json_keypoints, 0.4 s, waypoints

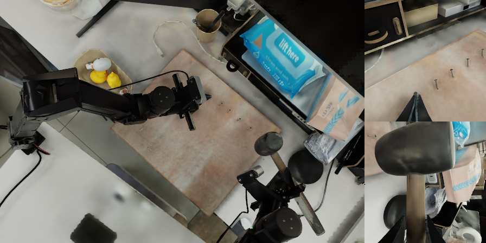R 363 -303 151, 84 15 -52, 54 -21 81, 20. L 420 -21 43, 77 -51 -39, -55 -83 0, 1. Camera 180 -122 1022, 14 11 -98, 64 -77 0
{"right": {"points": [262.6, -320.7, 213.9, 352.3, -298.5, 134.8, 374.1, -306.9, 167.4]}, "left": {"points": [328.4, 40.4, 89.7, 414.7, -29.2, 42.7, 426.0, -12.0, 42.6]}}

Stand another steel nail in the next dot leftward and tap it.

{"right": {"points": [262.0, -320.1, 213.1, 357.8, -300.5, 142.9, 368.6, -304.7, 159.3]}, "left": {"points": [331.8, 35.9, 86.6, 418.2, -31.6, 36.7, 429.0, -14.8, 36.6]}}
